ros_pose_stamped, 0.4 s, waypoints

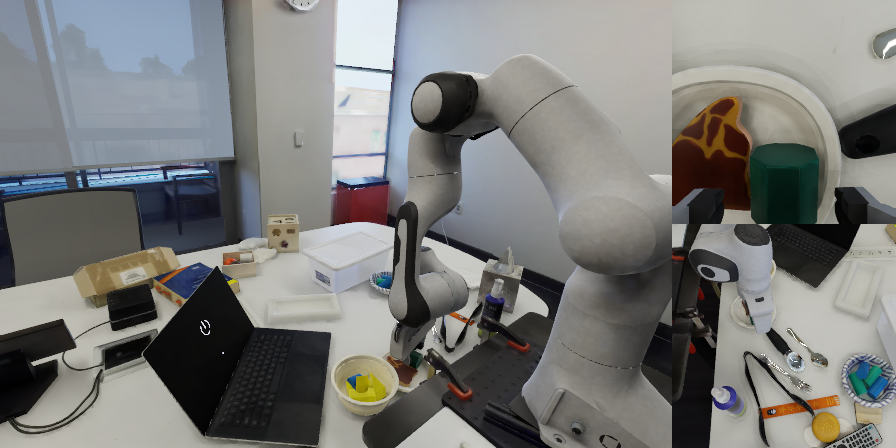R 342 -39 44, -11 0 -99, 25 -97 -2, 62. Camera -84 572 651, 74 -58 -34, -61 -79 3
pose: {position: {x: 0.3419, y: -0.0394, z: 0.0441}, orientation: {x: -0.991, y: -0.125, z: 0.053, w: 0.005}}
gripper: {position: 0.0616}

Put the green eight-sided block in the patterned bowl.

pose: {position: {x: 0.3461, y: -0.0404, z: 0.0342}, orientation: {x: -0.991, y: -0.125, z: 0.052, w: 0.005}}
gripper: {position: 0.0615}
